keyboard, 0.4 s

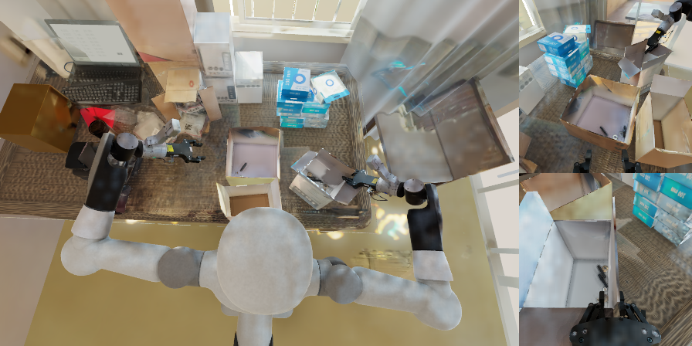R 385 927 282, -63 64 44, 62 8 78, 21. L -226 795 340, 73 65 23, 31 0 -95, 49. Camera 1119, 0 95 30, 100 0 0

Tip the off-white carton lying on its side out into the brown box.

R> a4 f13 w2 x9 L> x1
